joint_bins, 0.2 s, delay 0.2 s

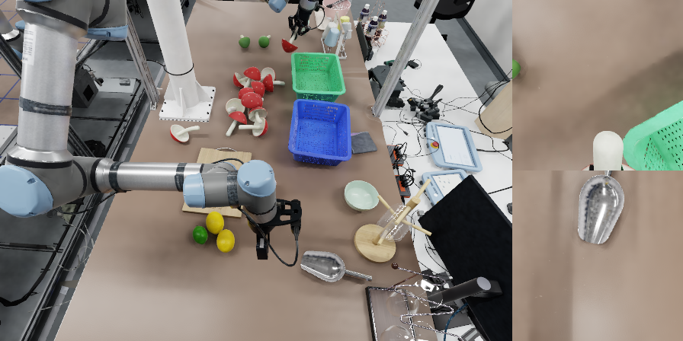R joints 92 -101 103 -86 131 4, 435 -834 237, 10 -6 -99, -1 -100 5, 88. L joints -57 -126 -95 -61 -130 -92, 546 348 204, -23 10 -97, 83 -49 -25, 19. Camera 420 -1130 1011, -3 57 -82, 100 6 1

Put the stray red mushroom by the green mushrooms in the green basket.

128 128 128 128 128 128 255 128 127 129 129 128 129 0
